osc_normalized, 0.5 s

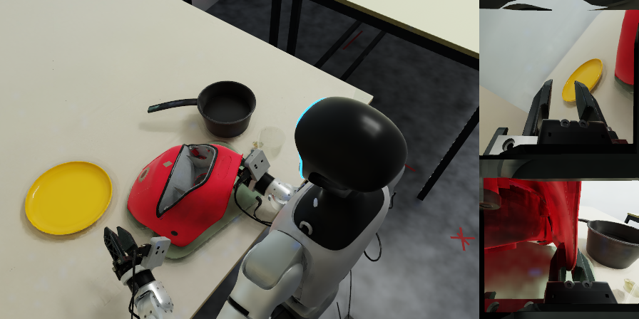R 307 -42 86, 98 16 9, 15 -98 11, 6. L 300 262 124, 97 -17 15, 2 -59 -81, 32. Camera -139 338 893, 42 -40 -81, -69 -73 0

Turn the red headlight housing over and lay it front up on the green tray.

[0.001, -0.002, -0.011, -0.011, 0.008, -0.002, 1.00, 0.001, -0.003, 0.002, 0.000, 0.000, 0.000, 0.22]
